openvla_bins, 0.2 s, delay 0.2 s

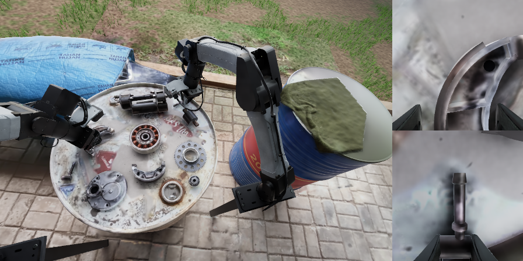R -46 -129 754, -27 56 78, -57 -75 34, 24. L -365 21 622, 2 19 98, 89 44 -11, 60. Camera 613, 12 -48 -87

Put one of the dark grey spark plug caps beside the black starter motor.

129 128 128 128 128 128 1 128 128 128 128 128 128 152
